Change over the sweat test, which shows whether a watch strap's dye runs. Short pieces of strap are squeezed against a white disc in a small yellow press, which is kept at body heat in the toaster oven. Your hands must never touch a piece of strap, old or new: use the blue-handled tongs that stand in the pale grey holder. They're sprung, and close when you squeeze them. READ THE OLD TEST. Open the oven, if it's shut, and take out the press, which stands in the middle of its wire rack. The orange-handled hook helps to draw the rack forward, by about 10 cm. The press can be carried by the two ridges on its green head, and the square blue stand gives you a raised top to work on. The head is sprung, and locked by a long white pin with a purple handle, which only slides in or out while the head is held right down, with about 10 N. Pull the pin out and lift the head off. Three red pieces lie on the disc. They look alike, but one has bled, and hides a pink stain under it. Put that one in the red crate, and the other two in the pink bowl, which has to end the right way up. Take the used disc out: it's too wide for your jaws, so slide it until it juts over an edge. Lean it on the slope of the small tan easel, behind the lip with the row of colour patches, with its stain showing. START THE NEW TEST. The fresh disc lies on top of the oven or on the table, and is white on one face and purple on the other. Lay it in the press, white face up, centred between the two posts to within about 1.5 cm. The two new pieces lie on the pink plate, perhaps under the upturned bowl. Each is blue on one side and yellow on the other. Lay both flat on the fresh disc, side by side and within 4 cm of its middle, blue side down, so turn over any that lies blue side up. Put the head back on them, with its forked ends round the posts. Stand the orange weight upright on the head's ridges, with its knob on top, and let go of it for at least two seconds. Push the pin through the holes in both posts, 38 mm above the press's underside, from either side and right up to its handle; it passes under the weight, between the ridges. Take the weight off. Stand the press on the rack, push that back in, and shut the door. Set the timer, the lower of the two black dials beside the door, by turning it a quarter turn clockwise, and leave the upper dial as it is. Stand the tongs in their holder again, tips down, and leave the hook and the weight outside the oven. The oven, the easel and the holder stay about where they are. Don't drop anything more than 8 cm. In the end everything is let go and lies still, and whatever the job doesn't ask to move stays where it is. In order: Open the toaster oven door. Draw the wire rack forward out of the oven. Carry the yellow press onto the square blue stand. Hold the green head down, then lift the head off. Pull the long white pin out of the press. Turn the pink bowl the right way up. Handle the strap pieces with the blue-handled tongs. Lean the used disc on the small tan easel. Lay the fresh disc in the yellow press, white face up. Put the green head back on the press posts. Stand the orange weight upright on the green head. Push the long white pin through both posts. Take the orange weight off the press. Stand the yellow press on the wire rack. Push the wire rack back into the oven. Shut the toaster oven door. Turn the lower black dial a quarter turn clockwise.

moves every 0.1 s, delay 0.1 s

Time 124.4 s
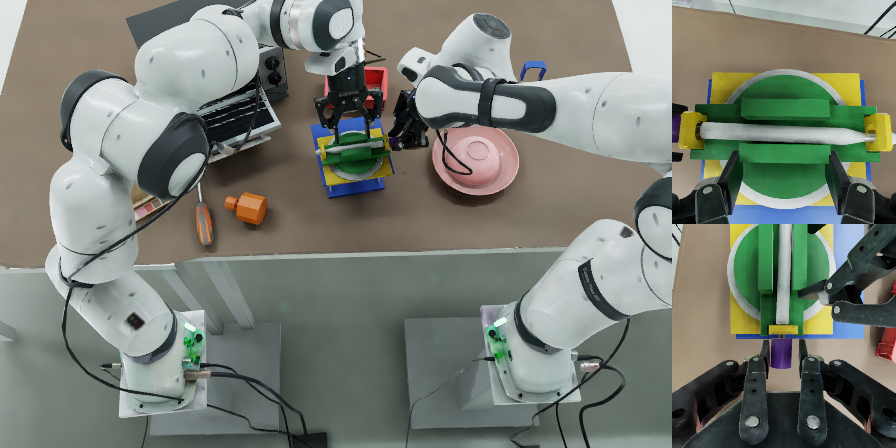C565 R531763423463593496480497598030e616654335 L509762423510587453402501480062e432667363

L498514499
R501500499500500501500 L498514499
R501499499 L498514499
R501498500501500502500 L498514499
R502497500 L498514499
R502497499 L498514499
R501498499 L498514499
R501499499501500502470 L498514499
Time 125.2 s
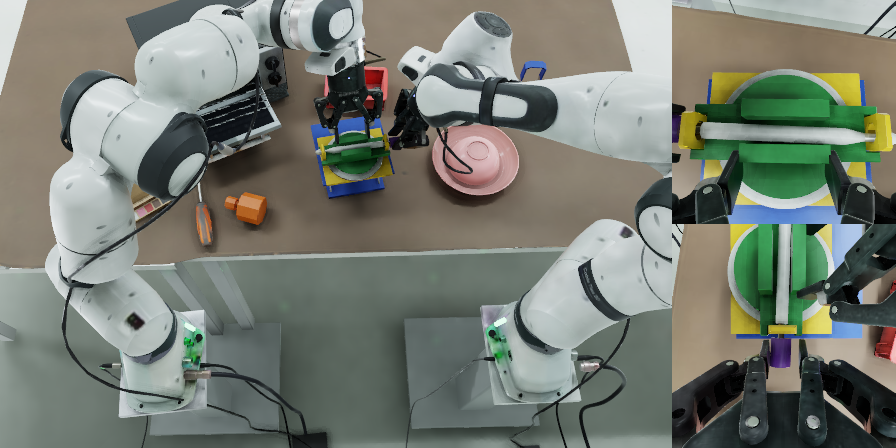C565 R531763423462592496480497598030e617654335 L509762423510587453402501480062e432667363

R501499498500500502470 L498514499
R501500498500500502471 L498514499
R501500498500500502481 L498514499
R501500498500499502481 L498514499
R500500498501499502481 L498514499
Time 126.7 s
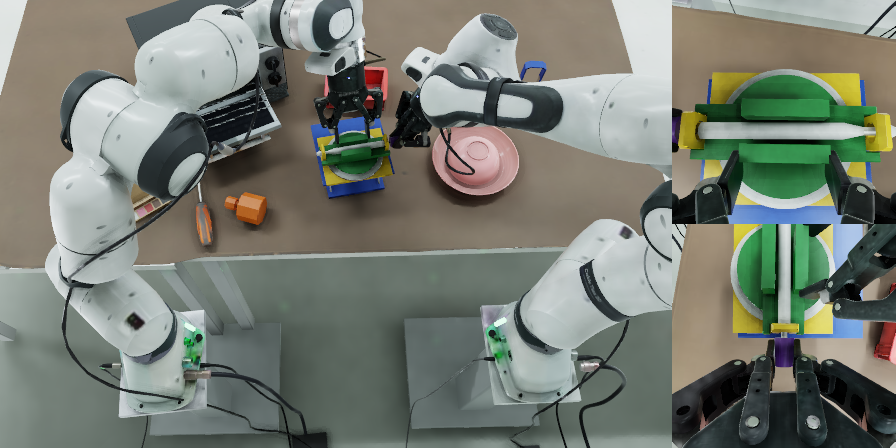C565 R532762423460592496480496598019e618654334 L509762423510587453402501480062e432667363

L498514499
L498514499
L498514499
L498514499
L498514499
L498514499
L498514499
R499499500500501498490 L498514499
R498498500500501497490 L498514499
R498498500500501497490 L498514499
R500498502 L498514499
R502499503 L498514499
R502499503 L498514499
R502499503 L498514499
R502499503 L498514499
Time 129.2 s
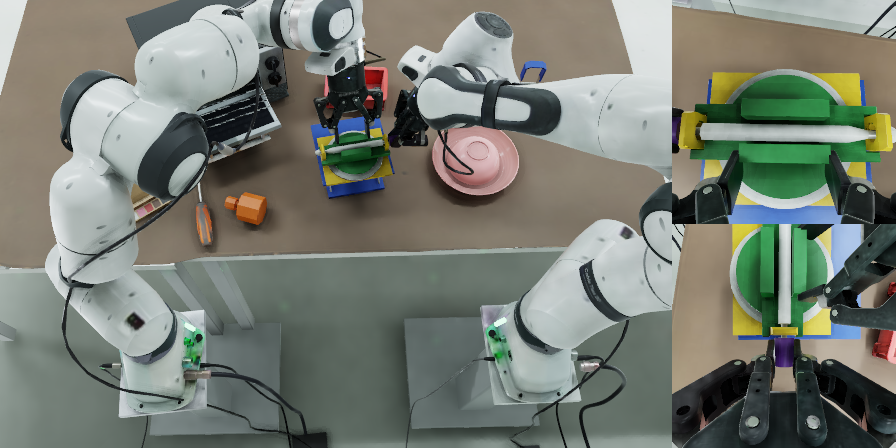C565 R531762422462593497481496598019e617654334 L509762423510587453402501480062e432667363

L498514499
L498514499
L498514499
L498514499
L498514499
R500502501 L498514499
R501503501 L498514499
R501502502 L498514499
R501502502 L498514499
R501502502 L498514499
R500502501 L498514499
R500502501 L498514499
R500502501 L498514499
R500502501 L498514499
R500501501 L498514499
L498514499
L498514499
L498514499
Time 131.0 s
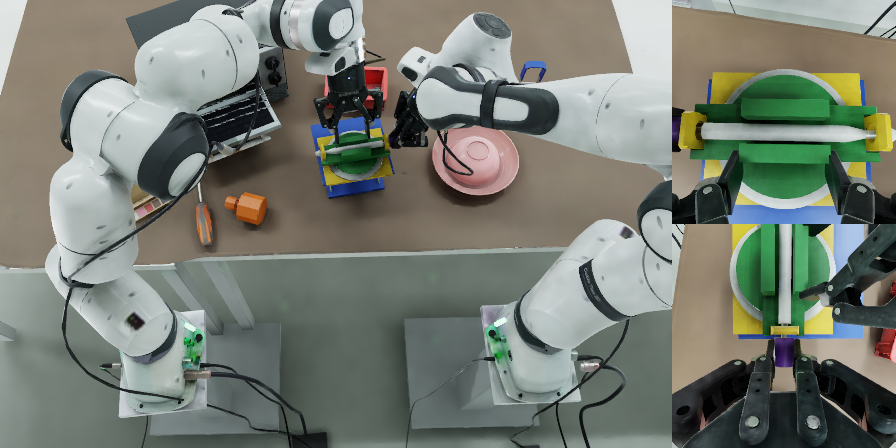C565 R531762423463593496480496598019e617654334 L509762423510587453402501480062e432667363

L498514499
L498514499
L498514499
L498514499
L498514499
L498514499
R498499499 L498514499
R498499499 L498514499
R499499499 L498514499
R499499499 L498514499
R499499499 L498514499
R499499499 L498514499
R499499499 L498514499
R499499499 L498514499
R499499499 L498514499
R499499499 L498514499
R499499499 L498514499
R499499499 L498514499
R499499499 L498514499
R499499499 L498514499
L498514499
L498514499
R500499499 L498514499
R500499498 L498514499
R500499498 L498514499
R500499498 L498514499
R500499498 L498514499
R500499498 L498514499
R500499498 L498514499
R500499498 L498514499
R500499498 L498514499
R500499498 L498514499
R500499498 L498514499
R500499498 L498514499
L498514499
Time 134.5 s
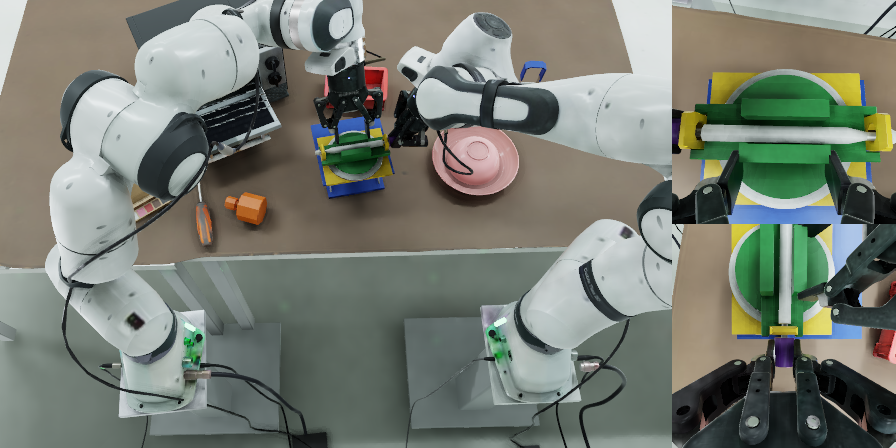C565 R531762423463593496480496598019e617654334 L509762423510587453402501480062e432667363

L498514499
R501501498 L498514499
R501501498 L498514499
L498514499
L498514499
L498514499
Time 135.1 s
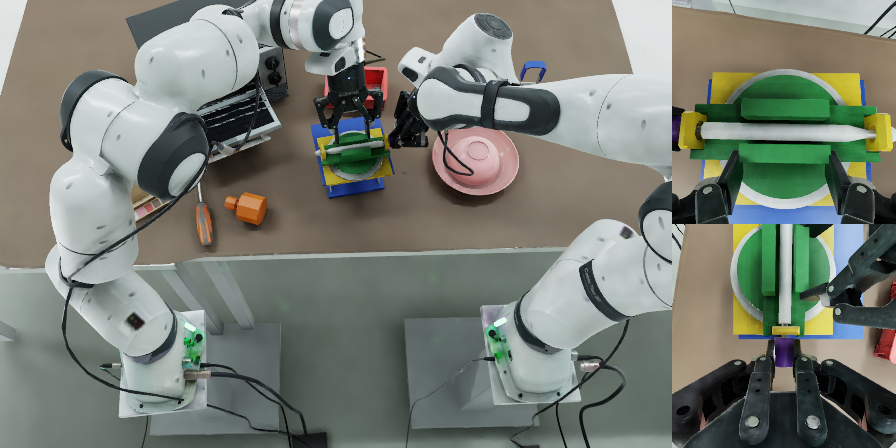C565 R531762422462593496480496598019e617654334 L509762423510587453402501480062e432667363

L498514499
L498514499
R499500501 L498514499
R499500501500499499490 L498514499
L498514499
L498514499
L498514499
R500500502 L498514499
R503500503 L498514499
R506500503 L498514499
R509500504 L498514499
R511500504 L498514499
R511500504 L498514499
R510500503 L498514499
R509500502 L498514499
R508500502 L498514499
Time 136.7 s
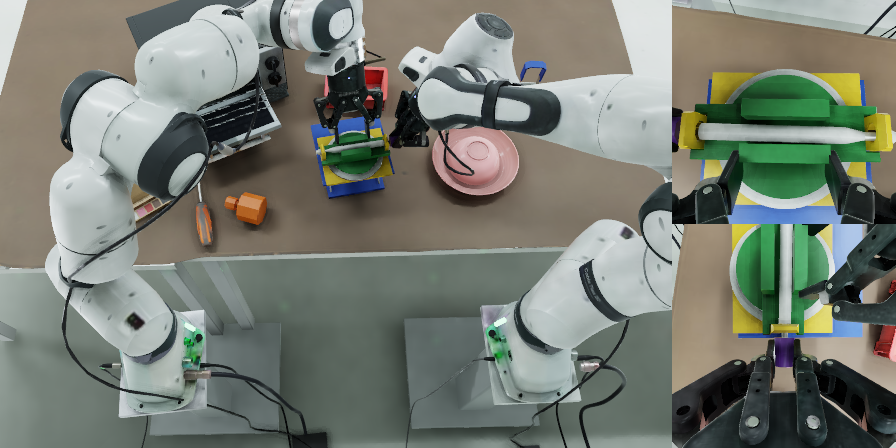C565 R532762422462593497481496598019e617654334 L509762423510587453402501480062e432667363

R508500502 L498514499
R508500502 L498514499
R507501502 L497514499
R506501502 L496514500
R505501502 L495514500
R504501501 L495515500
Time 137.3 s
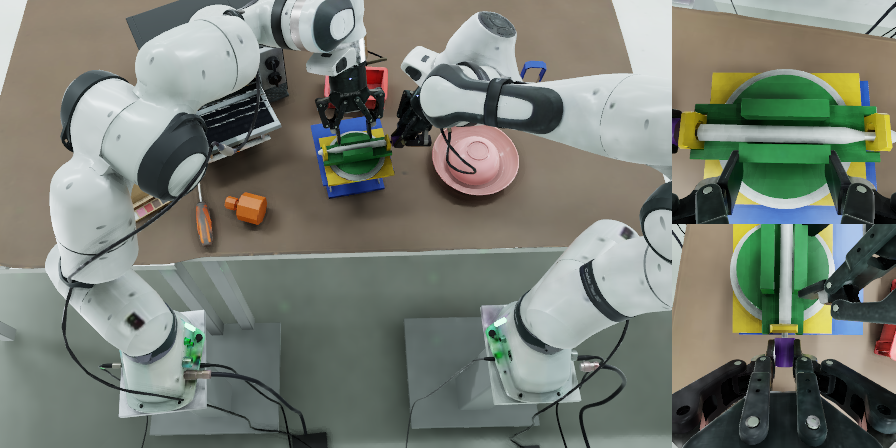C565 R533762423462593496479496598019e618654334 L510762423511587453402501480062e433667363

R504501501 L494515500
R503502501 L494515500
R503502501 L493515500
R502502501 L493515500
R502502501 L493515500
R502502501 L493515500
R502502501 L493515500
R502502501 L493515500
R502502501 L493515500
R502502501 L493515500
R502502501 L493515500
R502502501 L493515500
R502502500 L492515500
R502503499 L492515500
R502503499 L492515500
R502503499 L492515500
R502503499 L492515500
R502503499 L492515500
R502503499 L492515500
R502503499 L492515500
R502503499 L492515500
R502503499 L492515500
R502503499 L492515500
R502503499 L492515500
R502503499 L492515500
R502503499 L492515500
R502503499 L492515500
R502503499 L492515500
R502503499 L492515500
R500503499 L492515500
R499502498 L492515500
R498502498 L492515500
R497501498 L492515500
R497501498 L492515500
R497501498 L492515500
R497501498 L492515500
R497501498 L492515500
R497501498 L492515500
R497501498 L492515500
R497501498 L492515500
R497501498 L492515500
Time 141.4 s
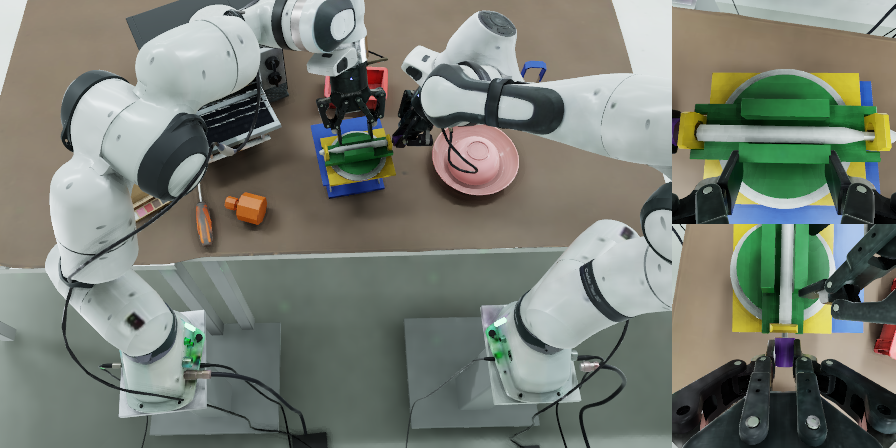C565 R533762423463593496479496598019e618654334 L511762422511588453402502480062e433667363

R497501498 L492515500
R497501499 L492515500
R496500499 L492515500
R496500499 L492515500
R497500499 L492515500
R497500500 L492515500
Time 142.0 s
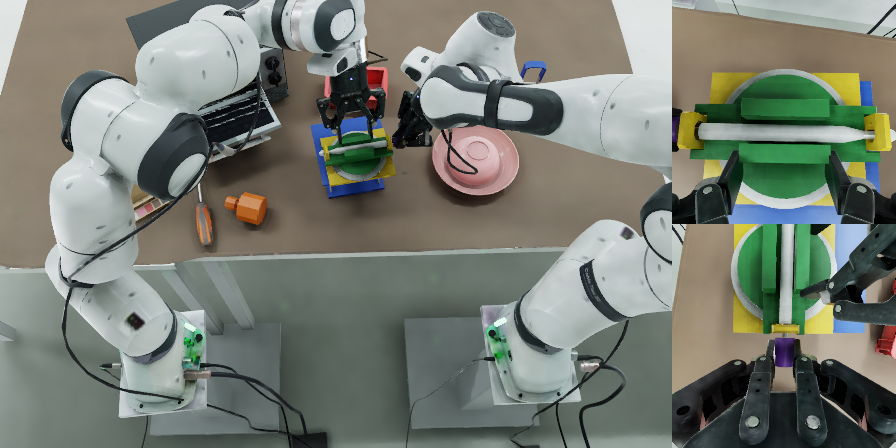C565 R533762422464593496479496598019e618654334 L511762422511588453402502480062e433667363

R498500500 L492515500
L492515500
L492515500
R499500500500499501490 L492515500
R500500500 L492515500
L492515500
L492515500
L492515500
L492515500
L492515500
L492515500
L492515500
L492514500
L492514500
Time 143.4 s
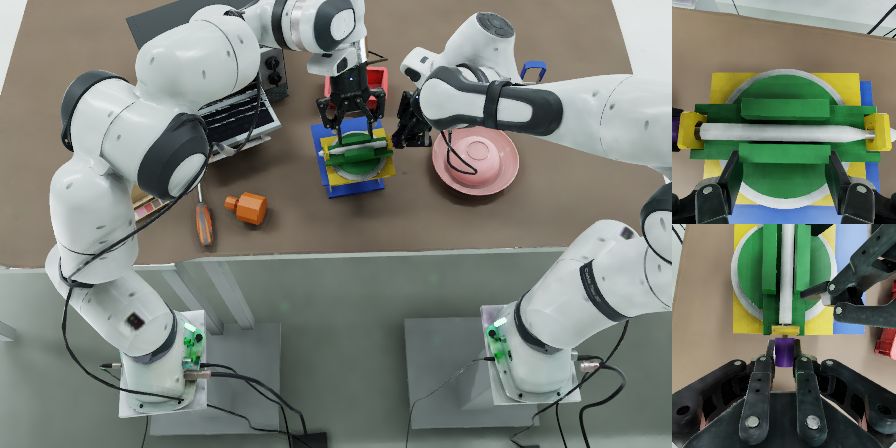C565 R533762422463593496478496598019e618654334 L511762422511588453402502480062e433667363

L492515500
L492515500
L492515500
L492514500
L492514500
L492514500
R499500500500499499490 L492514500
R500500499 L492514500
R500500499 L492515500
R500500500 L492514500
L492514500
L492514500
L492514500
L492514500
L492514500
L492514500
L492514500
L492514500
L492514500
L492514500
L492514500
L492514500
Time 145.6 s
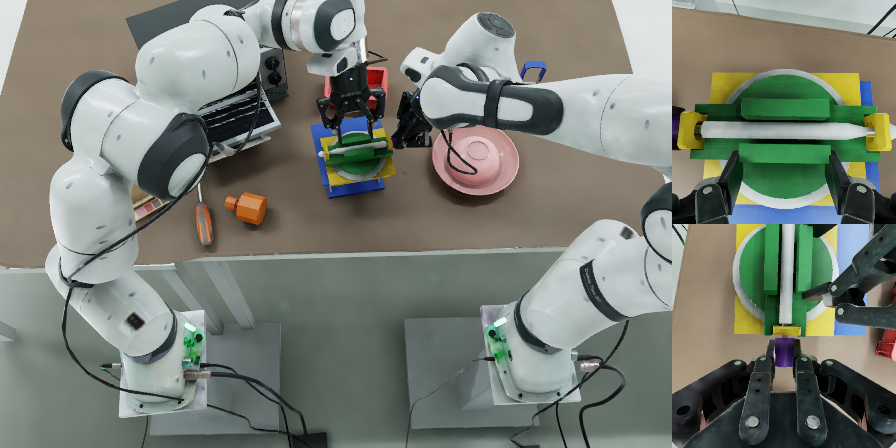C565 R533762422463593495478496597019e618654334 L511762422511588453402502480062e433667363

L492514500
L492514500
L492514500
R501500503 L492514500
R501500504 L492514500
R501500504 L492514500
R501500504 L492514500
R501500504 L492514500
R501500504 L492514500
R501500503 L492514500
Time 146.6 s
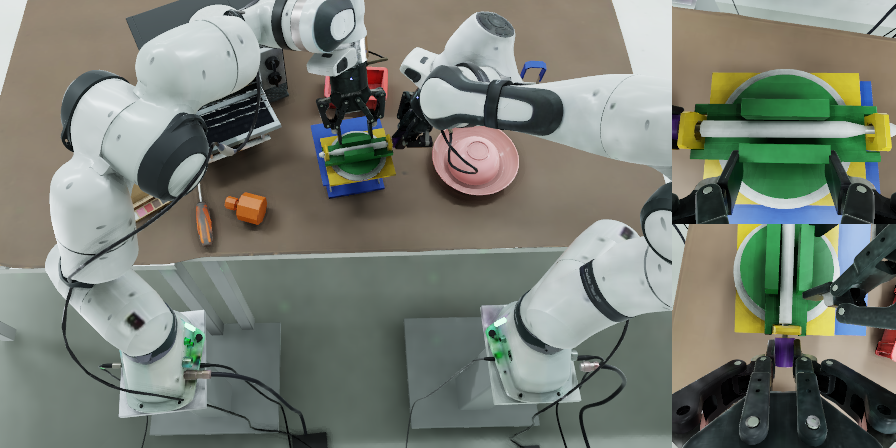C565 R533762422464593495477496597019e618654334 L511762422511588453402502480062e433667363

R500500503 L492514500
L492514500
L492514500
L492514500
L492514500
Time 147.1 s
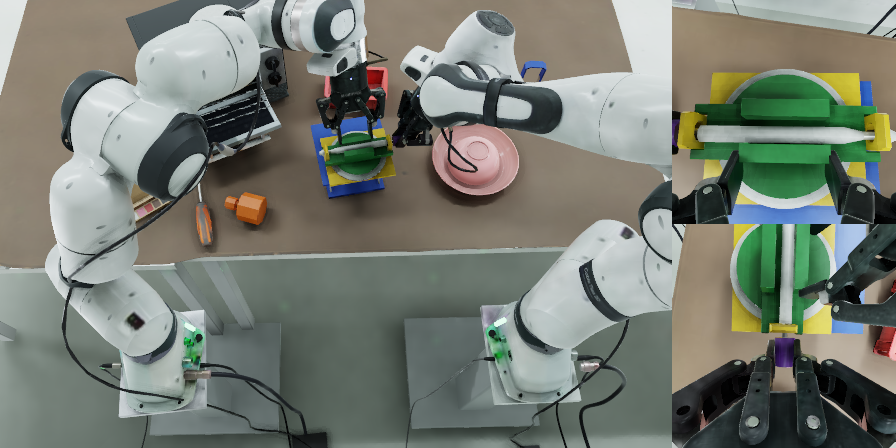C565 R533762423464593496477496597019e618654334 L511762422511588453402502480062e433667363

L492514500
L492514500
L492514500
L492514500
L492514500
R500500499 L492514500
R500500498 L492514500
R501500498 L492514500
R501499498 L492514500
R501499498 L492514500
R502499497 L492514500
R502499497 L492514500
R502499497 L492514500
R502499497 L492514500
R503499497 L492514500
R503499497 L492514500
R503499497 L492514500
R503499497 L492514500
R502499497 L492514500
R502499497 L492514500
R502499497 L492514500
R502499498 L492514500
L492514500
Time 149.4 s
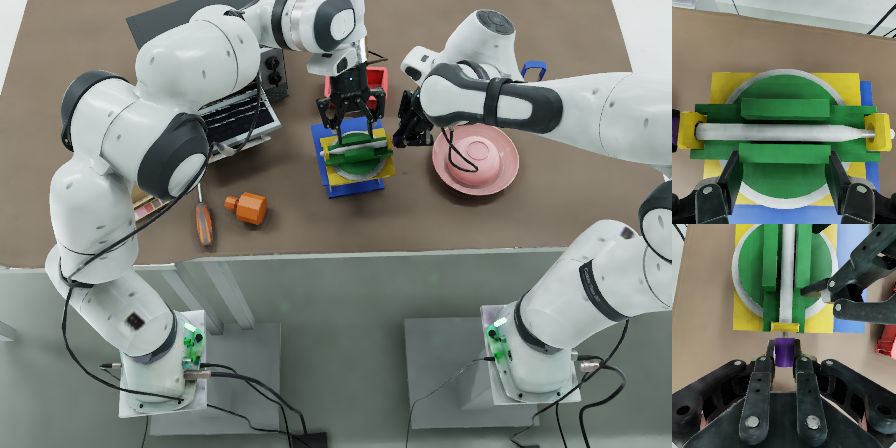C565 R534762422464593495477497597019e618654334 L511762422511587453402502480062e433667363

L492514500
L492514500
L492514500
L492514500
L492514500
L492514500
L492514500
L492514500
L492514500
R500500500 L492514500
R501500501 L492514500
R502500501 L492514500
R503500501 L492514500
R505500502 L492514500
R506500502 L492514500
R506500502 L492514500
R505500502 L492514500
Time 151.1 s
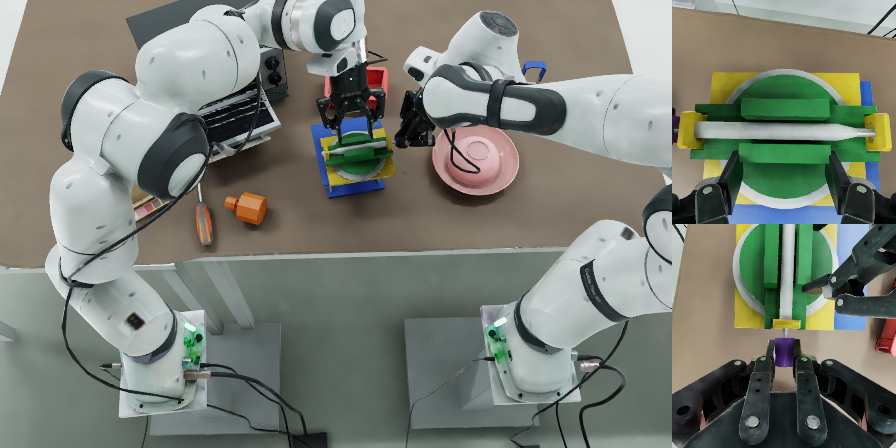C565 R535762422464593496478496597019e619655333 L511762422511587453402502480062e433667363

R505500502 L492514500
R504500502 L492514500
R504500502 L492514500
R503500502 L492514500
R502500502 L492514500
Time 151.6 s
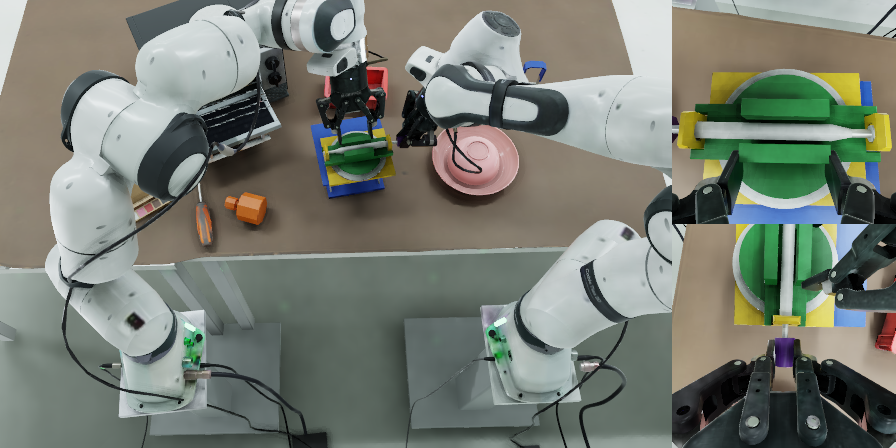C565 R536762422464593496478496597019e619655333 L511762422511587453402502480062e433667363

L492514500
L492514500
L492514500
L492514500
L492514500
L492514500
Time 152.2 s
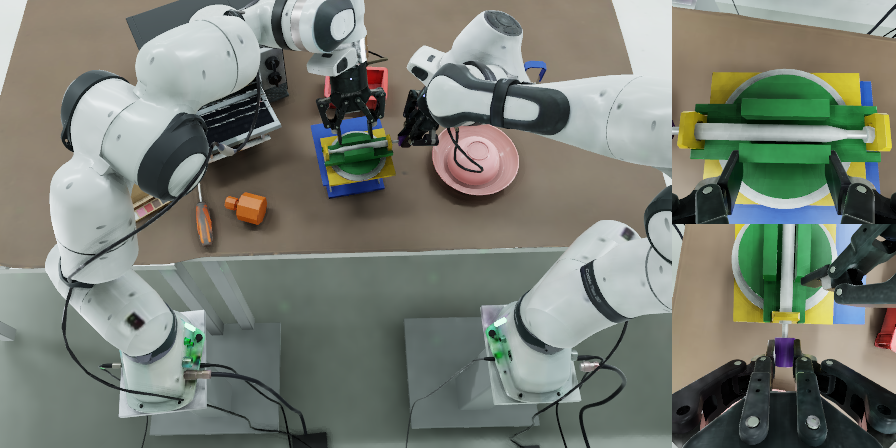C565 R536762423464593496478496597019e619655333 L511762422511587453402502480062e433667363

R498500500 L492514500
R498500500 L492514500
R498500500 L492514500
R498500500 L492514500
R509500502 L492514500
R521500504 L492514500
R532500506 L492514500
R539499507 L492514500
R541499506 L492514500
R541499506 L492514500
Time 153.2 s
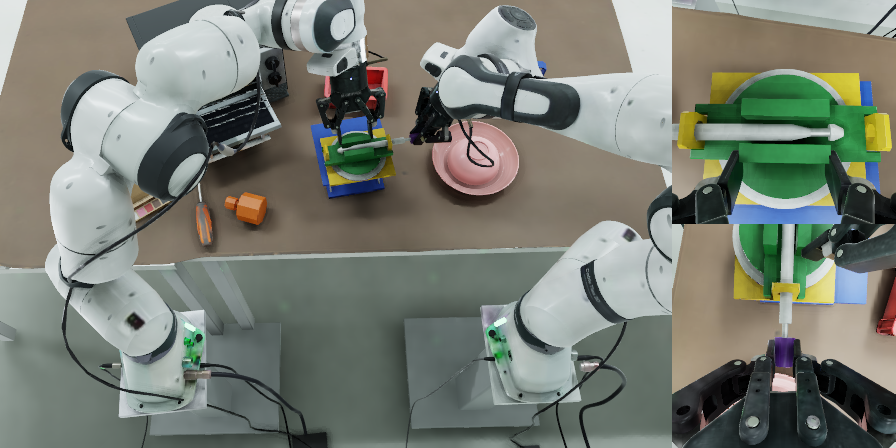C565 R546762425464593494477497597019e621655331 L511762423512587453402502480062e433667363

R539500505 L492514500
R535500503 L492514500
R528500501 L492514500
R523500500 L492514500
R518500499 L492514500
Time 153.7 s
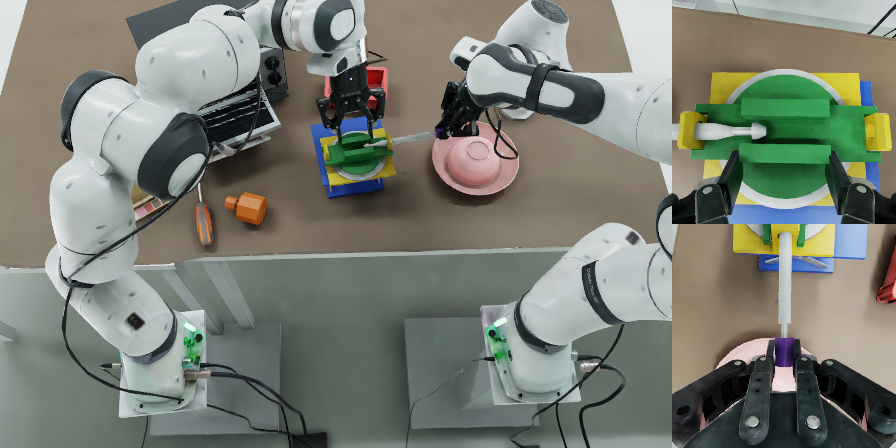C565 R557762428464593494477497597019e624656329 L511762423512587453402502480062e433667363

R515500498 L492514500
R512501498 L492514500
R511501498 L492514500
R511501498 L492514500
R512501497 L492514500
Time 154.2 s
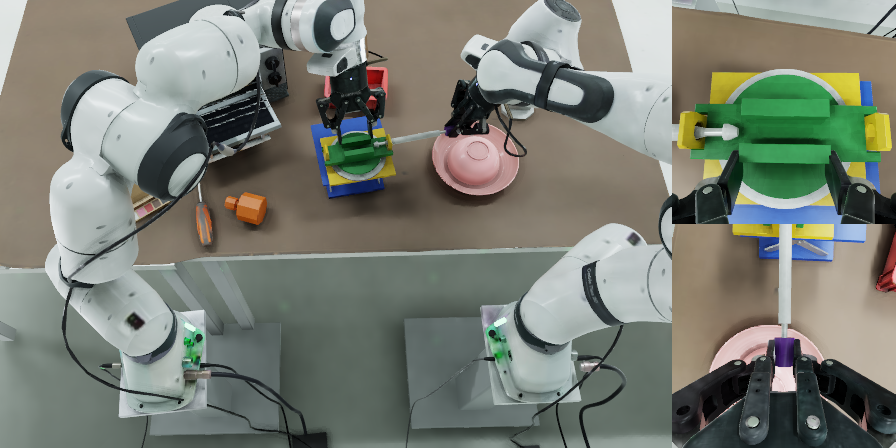C565 R562762429464593495477497597019e625656328 L511762423512587453402502480062e433667363

R512500497 L492514500
R509500496 L492514500
R506500496 L492514500
R503500496 L492514500
R502500495 L492514500
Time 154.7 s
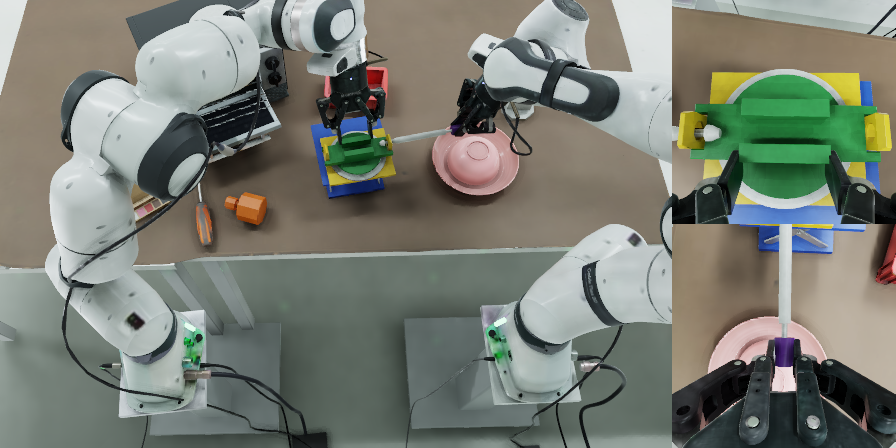C565 R565762430464593495478497597019e625656328 L511762423512587453402502480062e433667363

R502501495 L492514500
R502501495 L492514500
R502500496 L492514500
R501500497 L492514500
L492514500
L492514500
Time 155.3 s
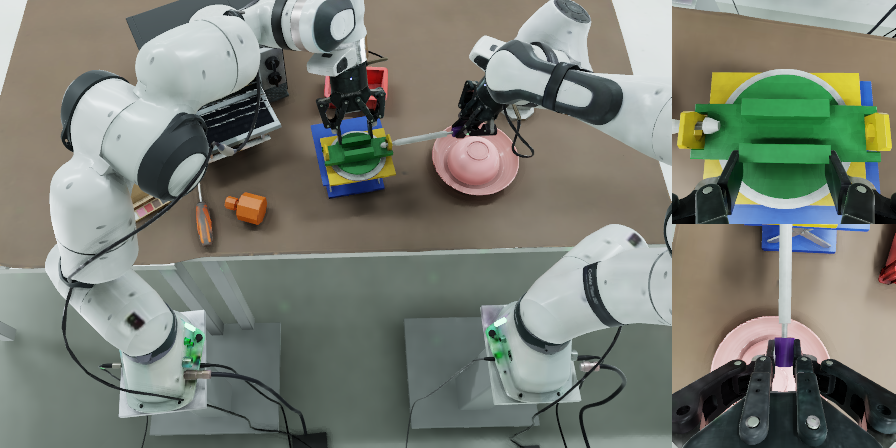C565 R566762429464593495477496597019e626656327 L511762423512587453402502480062e433667363

L492514500
L492514500
R499502501 L492514500
R499501501 L492514500
L492514500
L492514500
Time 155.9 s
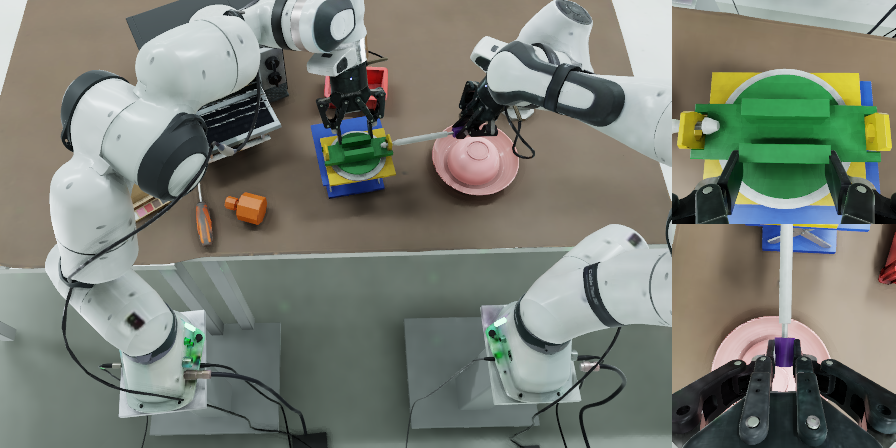C565 R566762428464593495477496597019e627657326 L511762423512587453402502480062e433667363

L492514500
L492514500
R500500502 L492514500
R501500503 L492514500
R502500503 L492514500
R502500503 L492514500
R502500504 L492514500
R503500504 L492514500
R503500504 L492514500
R503500505 L492514500
R503500505 L492514500
R503500505 L492514500
R503500505 L492514500
R503500506 L492514500
R503500505 L492514500
R502500505 L492514500
R501500504 L492514500
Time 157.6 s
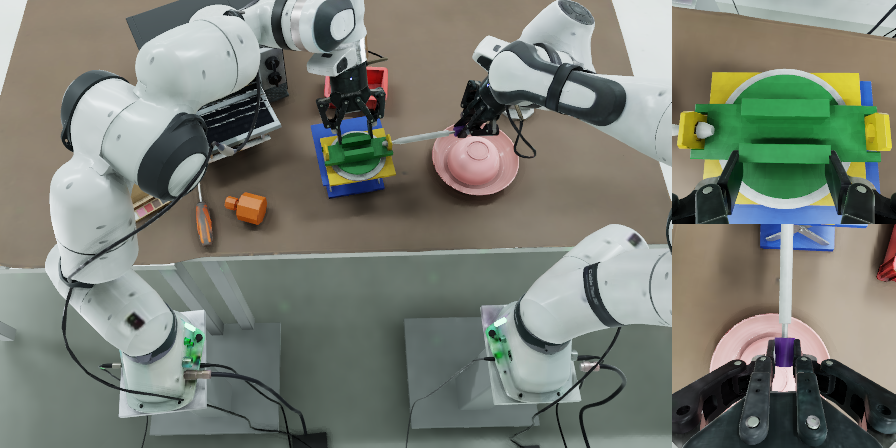C565 R567762429463593496478496597019e627657326 L511762423512587453402502480062e433667363

R500501504 L492514500
R500501503 L492514500
R500501503 L492514500
R500501502 L492514500
L492514500
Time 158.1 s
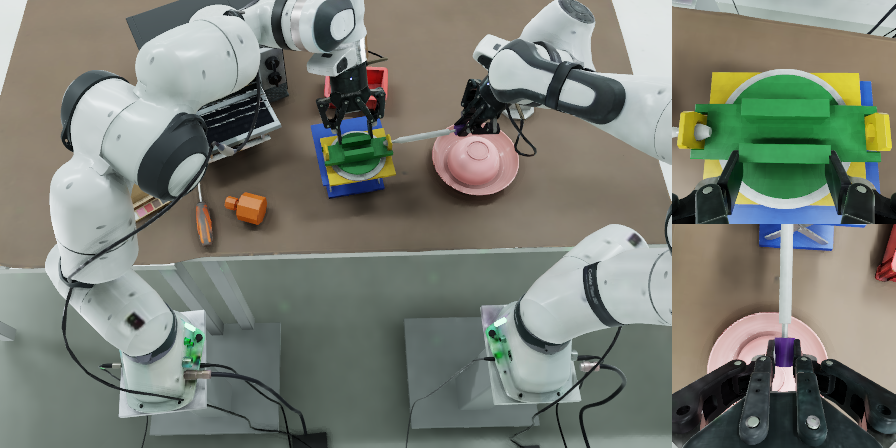C565 R567762430464593496477495597019e626656327 L511762423512587453402502480062e433667363

L492514500
L492514500
L492514500
L492514500
L492514500
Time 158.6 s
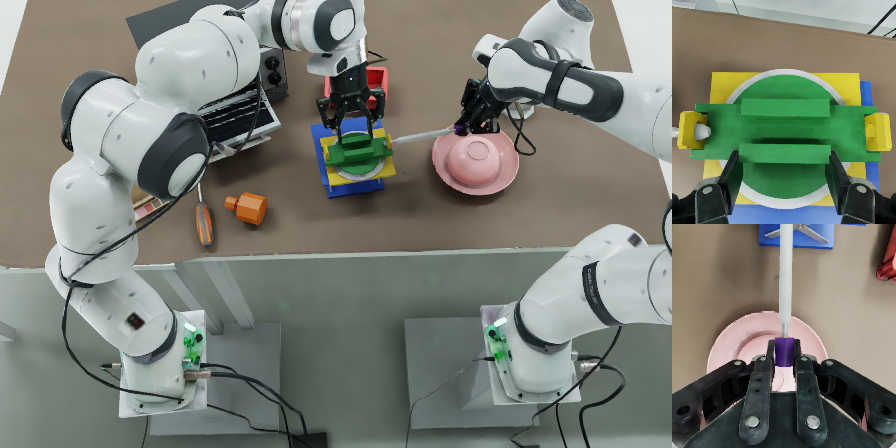C565 R567762430464593495477496597019e626656328 L511762423512587453402502480062e433667363

L492514500
L492514500
R508499503500500500490 L492514500
R518499505 L492514500
R522498519500498500490 L492514500
R525496533501496499490 L492514500
R522496540501495499490 L492514500
R515499544500493498490 L492514500
R507503545499492498490 L492514500
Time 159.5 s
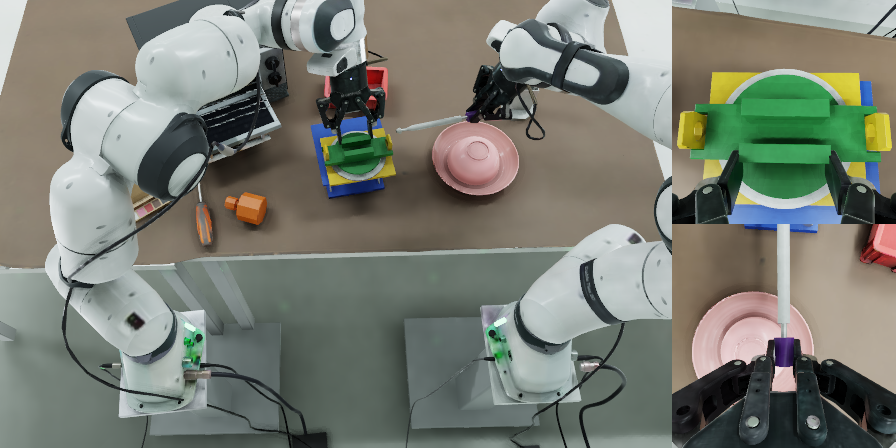C565 R575761439464593497477494597019e623656333 L511762423512587453402502480062e433667363

R500504546498491500490 L492514500
R496504536498492501490 L492514500
R497506537498492501490 L492514500
R497506539499492501490 L492514500
R498506543499492502490 L492514500
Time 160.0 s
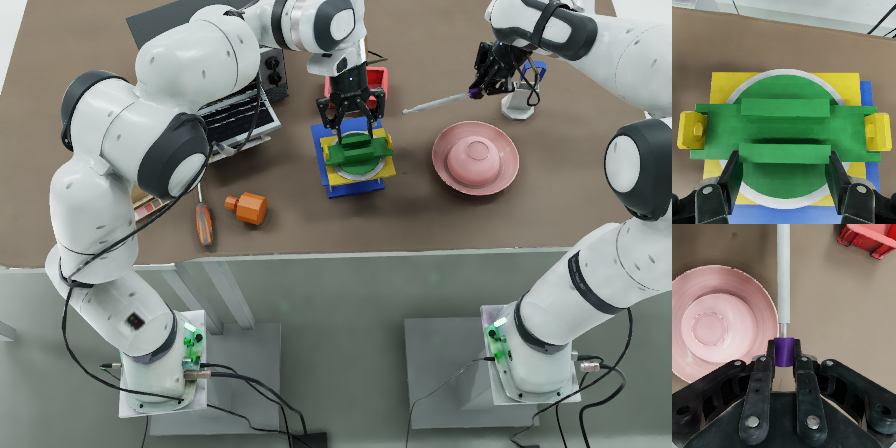C565 R577762455468594494470496595019e612655348 L511762423512587453402502480062e433667363

R498504535499493502490 L492514500
R498508536499493502490 L492514500
R499510538499493502490 L492514500
R500511542499493502490 L492514500
R501510535499494502490 L492514500
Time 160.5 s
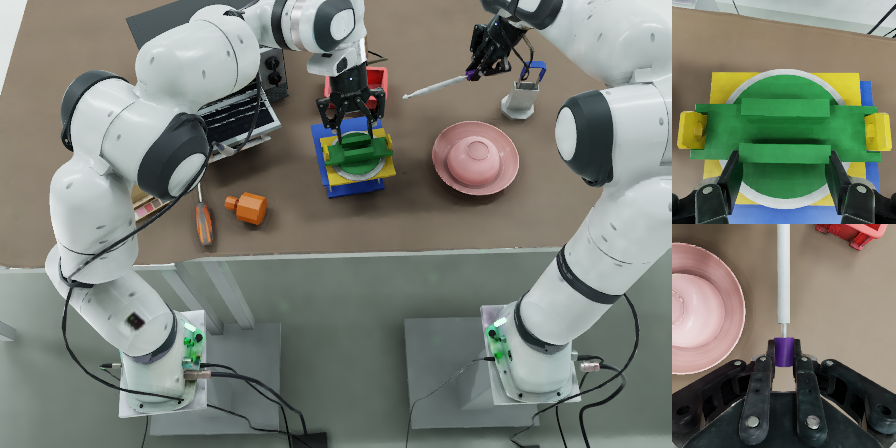C565 R577765471469595492464496593019e600660364 L511762423512587453402502480062e433667363

R502514536499493502490 L492514500
R500518537499493503490 L492514500
R500521540499492504490 L492514500
R499517532499494504490 L492514500
R498524529499494503490 L492514500
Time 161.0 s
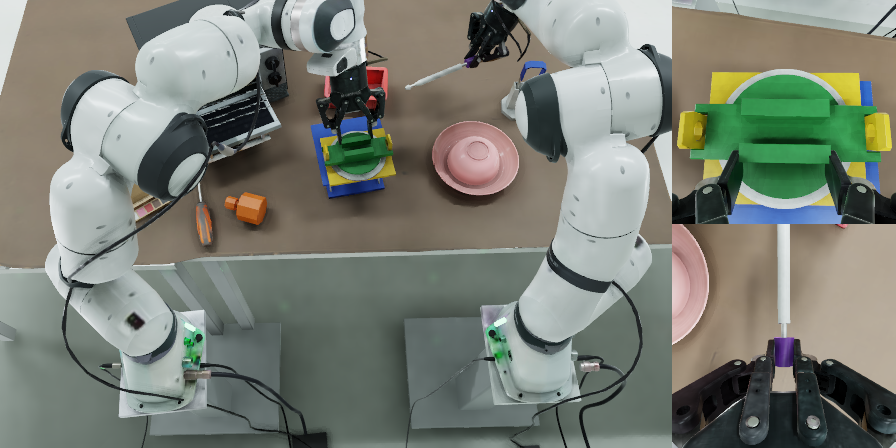C565 R579770484471595490459497591019e592667376 L511762423512587453402502480062e433667363

R497529527500494504490 L492514500
R496531525500493504490 L492514500
R496523518500495504490 L492514500
R496522512500496504490 L492514500
R495519506500497505490 L492514500
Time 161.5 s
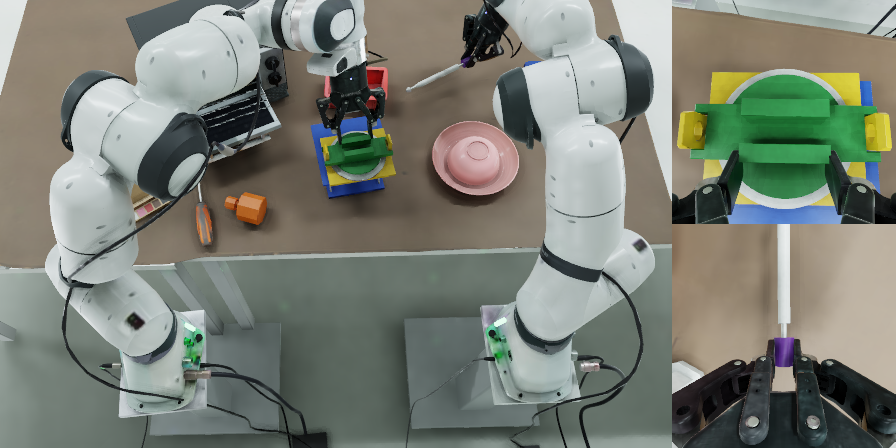C565 R580783493474596487454499589019e588676388 L511762423512587453402502480062e433667363

R494516503501498506490 L492514500
R495511502501498506490 L492514500
R496509503502499505490 L492514500
R495508504502499505490 L492514500
R495505504502499505490 L492514500
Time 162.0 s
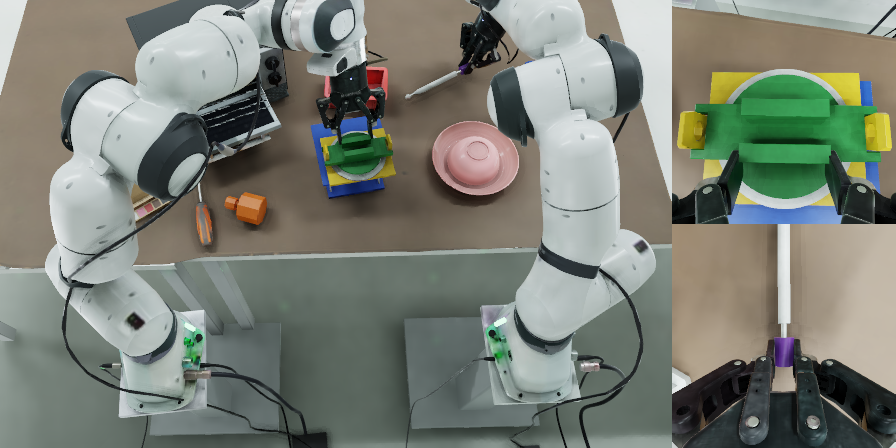C565 R580789493473595485453500588019e587679391 L511762423512587453402502480062e433667363

R495506504502499505490 L492514500
R495506504503499505490 L492514500
R495505504503499505490 L492514500
R495506503502499505490 L492514500
R496507502502499504490 L492514500
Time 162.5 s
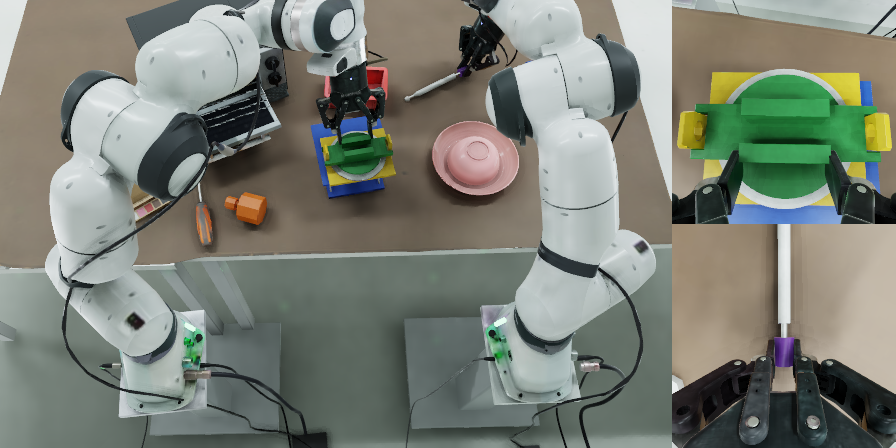C565 R579791493473595485452500588019e587680392 L511762423512587453402502480062e433667363

R496507503502500504490 L492514500
R496506503502499504490 L492514500
R495505503503500504490 L492514500
R495503503503499504490 L492514500
R495503503503499504490 L492514500
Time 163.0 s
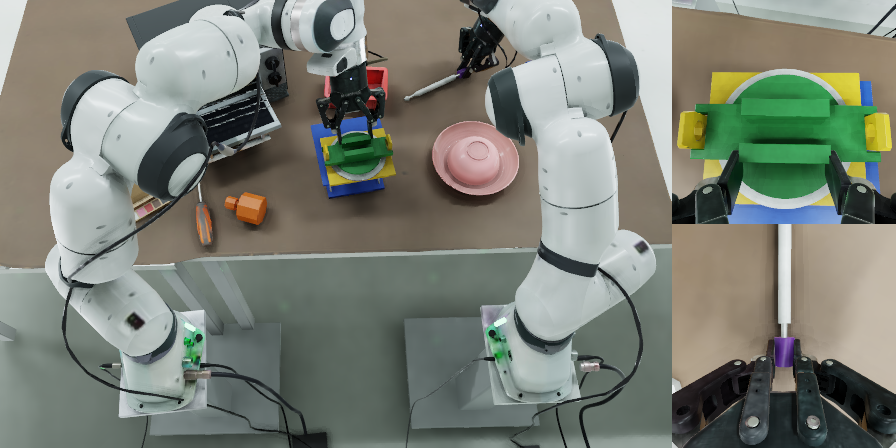C565 R580792493473595485452500588019e587681393 L511762423512587453402502480062e433667363

R495503502502499504490 L492514500
R496503502502500504490 L492514500
R496503501502500504490 L492514500
R497503500501500503490 L492514500
R498503500 L492514500
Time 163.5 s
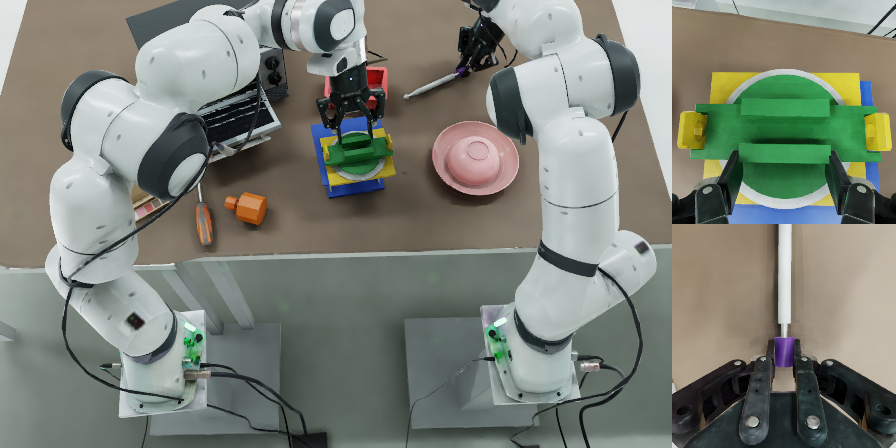C565 R579792494471595486452498588019e588681393 L511762423512587453402502480062e433667363

R498503499 L492514500
R498502499 L492514500
R498502498 L492514500
R498502498 L492514500
R498502498 L492514500
R498502498 L492514500
R498502498 L492514500
R498502498 L492514500
R498502498501500501523 L493510500
R498502498501500501523 L495506500
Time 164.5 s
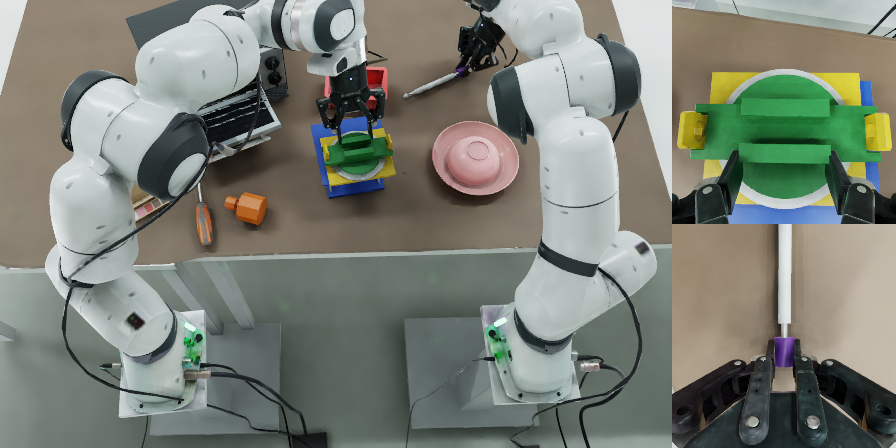C565 R579792494470594487452497588019e588681393 L511762423512587453402502480062e433667363

R498502498500500501523 L496502500
R499502497500500500514 L497498500
R501500497 L498494500
R502499497 L498491500
R502499497 L499487500
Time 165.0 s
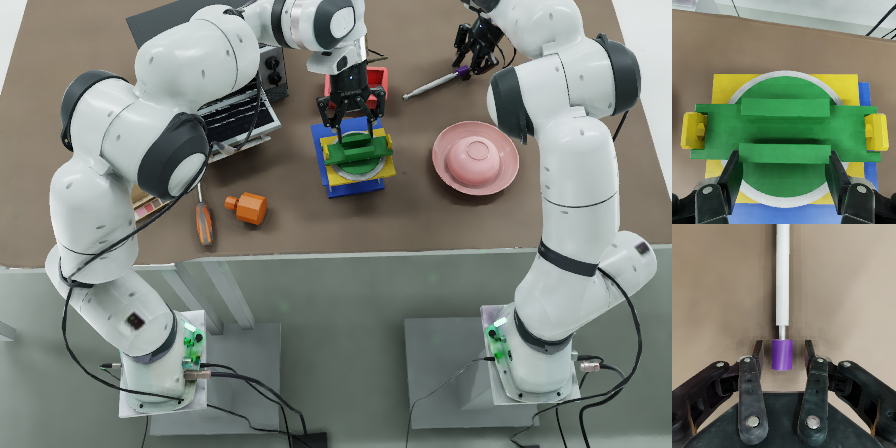C565 R578793494470594487452496588042e588681393 L511761423511587452402502480062e433667363

R501499497 L499484500
R506485499 L499477500
R511471500 L498470499
R512457497500499499522 L497465500
R512444492500499498522 L497463500
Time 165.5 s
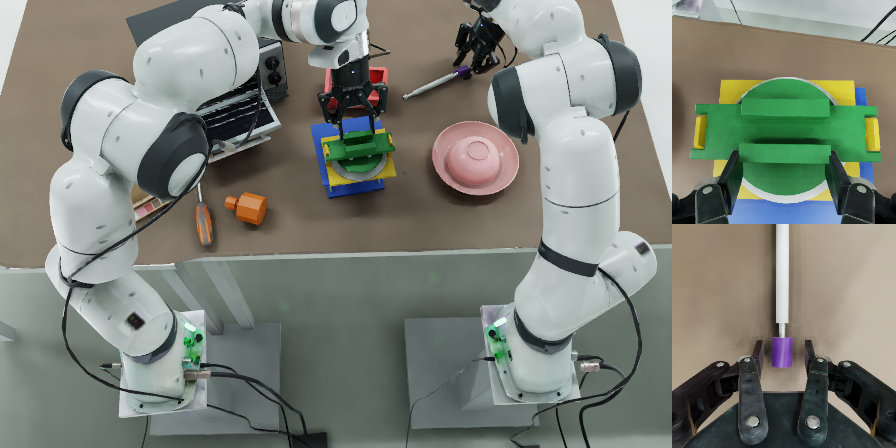C565 R579791495469594489453495588043e589680392 L512756422511587452402502481062e432667363

R510442488500498497521 L496466500
R507443478500498495507 L494474500501499503490
R504448468499498493500 L493482500500499503490
R502452459499499492500 L493488500500499503490
R501462461499500493500 L493491500501499503490
